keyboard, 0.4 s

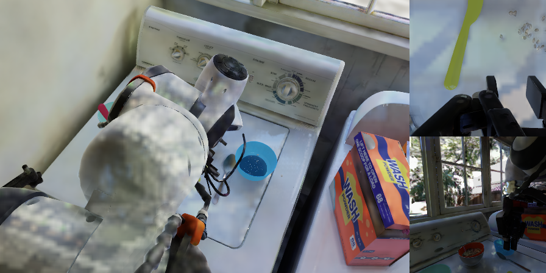R -61 761 519, -31 95 8, -80 -30 52, 30. Camera 908, 0 79 61, 100 0 0

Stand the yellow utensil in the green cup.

> d20 f31 s6 k8 e10 l7 z6
